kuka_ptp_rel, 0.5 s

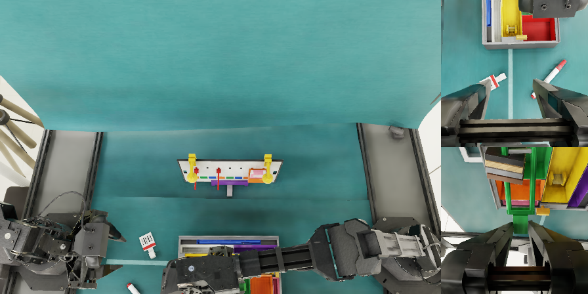R joints 9 44 -43 9 118 10, -90 -26 148, -5 -50 -86, 100 -2 -5, 15. L joints -16 -49 50 12 55 -19, -31 235 230, 0 -59 -81, -100 0 -1, 48. Camera -147 -4 1031, 42 3 -91, 2 -100 -2

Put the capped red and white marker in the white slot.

R: PTP_REL {A1 -0.04, A2 1.61, A3 0.46, A4 1.38, A5 -0.97, A6 2.73}
R: GRIP(0.0)
L: PTP_REL {A1 0.08, A2 -0.19, A3 0.00, A4 -0.11, A5 0.15, A6 0.17}
L: GRIP(48.0)
